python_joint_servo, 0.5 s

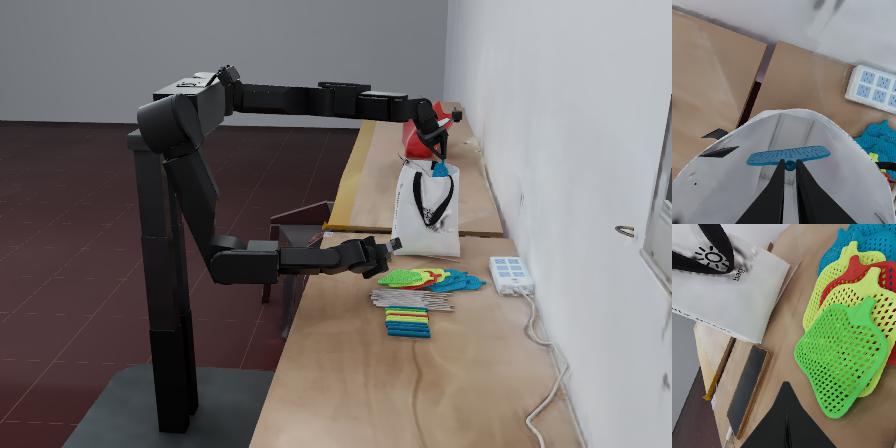R joints -20 0 9 -68 -54 17 51, 513 0 77, 46 80 -38, 36 -56 -75, 0. L joints 83 -28 -80 59 78 49 -67, 668 282 303, 43 15 -89, 32 -95 0, 9. Camera 573 -1763 821, -10 93 -34, 99 11 0
right.servo_j([-0.352, 0.000, 0.164, -1.183, -0.941, 0.298, 0.898])
right.gripper.move(0.000)
left.servo_j([1.444, -0.481, -1.393, 1.031, 1.357, 0.857, -1.166])
left.gripper.move(0.009)

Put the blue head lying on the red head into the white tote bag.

left.servo_j([1.340, -0.434, -1.368, 0.938, 1.387, 0.804, -1.097])
left.gripper.move(0.005)
